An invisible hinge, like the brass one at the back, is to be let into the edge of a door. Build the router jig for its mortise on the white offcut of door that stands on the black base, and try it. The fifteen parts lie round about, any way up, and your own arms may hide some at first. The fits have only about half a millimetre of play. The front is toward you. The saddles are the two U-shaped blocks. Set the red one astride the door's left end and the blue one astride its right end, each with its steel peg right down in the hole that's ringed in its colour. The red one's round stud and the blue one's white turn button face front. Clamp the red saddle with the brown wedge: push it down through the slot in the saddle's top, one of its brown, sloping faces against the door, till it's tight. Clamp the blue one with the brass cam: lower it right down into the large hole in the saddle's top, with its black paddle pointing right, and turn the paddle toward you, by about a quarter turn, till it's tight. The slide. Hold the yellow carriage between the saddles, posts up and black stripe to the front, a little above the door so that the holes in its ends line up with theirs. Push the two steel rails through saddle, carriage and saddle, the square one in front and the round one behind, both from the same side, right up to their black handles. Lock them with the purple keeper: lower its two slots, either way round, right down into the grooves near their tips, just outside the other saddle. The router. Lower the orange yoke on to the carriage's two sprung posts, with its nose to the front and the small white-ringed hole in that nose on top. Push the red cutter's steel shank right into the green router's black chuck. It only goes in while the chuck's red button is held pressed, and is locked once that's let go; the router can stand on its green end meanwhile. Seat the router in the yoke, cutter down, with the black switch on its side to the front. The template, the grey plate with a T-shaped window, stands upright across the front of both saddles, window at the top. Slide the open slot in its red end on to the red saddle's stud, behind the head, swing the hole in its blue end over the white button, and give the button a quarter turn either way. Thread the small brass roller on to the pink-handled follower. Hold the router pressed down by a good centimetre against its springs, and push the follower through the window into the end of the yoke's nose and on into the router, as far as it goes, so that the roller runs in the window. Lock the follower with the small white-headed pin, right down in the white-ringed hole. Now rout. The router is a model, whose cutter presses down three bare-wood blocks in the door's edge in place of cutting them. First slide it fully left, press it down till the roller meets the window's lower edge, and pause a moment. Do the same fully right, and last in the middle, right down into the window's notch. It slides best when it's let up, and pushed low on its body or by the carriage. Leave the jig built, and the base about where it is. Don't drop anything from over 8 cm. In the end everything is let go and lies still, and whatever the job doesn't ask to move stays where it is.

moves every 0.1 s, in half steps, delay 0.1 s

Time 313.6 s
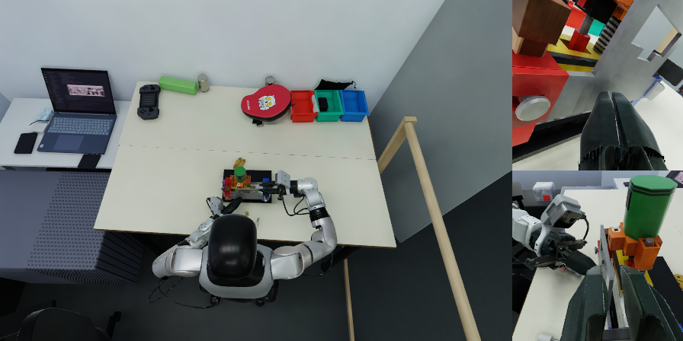C562 R510738360404527508508499600013e565731309 L494759359566500575565451442000e432749292

R520498495502518504511
R540498490504534506511
R549492486506542508507
R550482490510542508500
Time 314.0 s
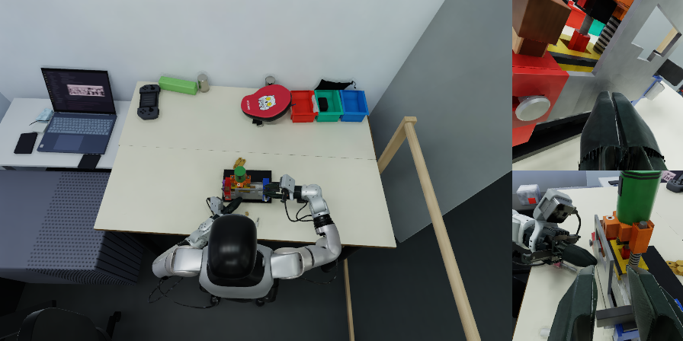C562 R515740359406526521521500598023e568731302 L494759359566500575565451442000e432749292

R552482490512544509500
R552484490512544509500
R550486490514544507500
R550488492514544505500
